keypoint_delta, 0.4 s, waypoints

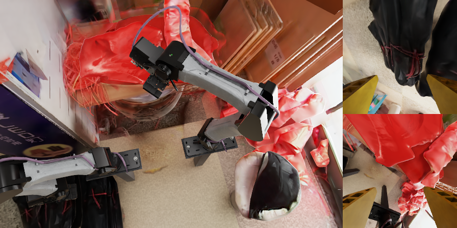R -26 681 418, -7 89 45, 57 -33 75, 93. L -486 1051 48, -41 91 -9, 88 42 21, 94. Camera 1313, 0 93 38, 100 0 0

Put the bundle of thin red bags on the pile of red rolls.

R489490485471488511467481522 L500500500
